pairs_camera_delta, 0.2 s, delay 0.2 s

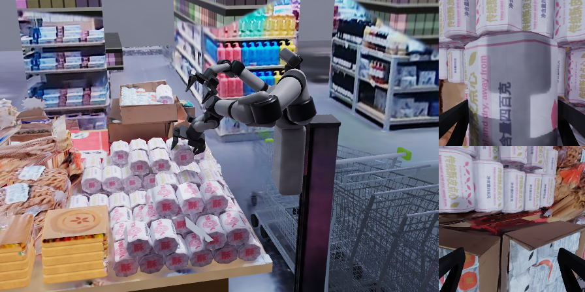R -107 -223 2193, -57 82 -7, -74 -55 -39, 89. L -141 18 1892, -47 67 58, 88 33 34, 81. Camera 928, 0 -94 -34

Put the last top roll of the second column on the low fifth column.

R: position x=+0 y=+0 z=+0 grip=+1 | L: position x=-4 y=-37 z=+109 rotation rx=+0.4 ry=+0.0 rz=+0.2 grip=-11
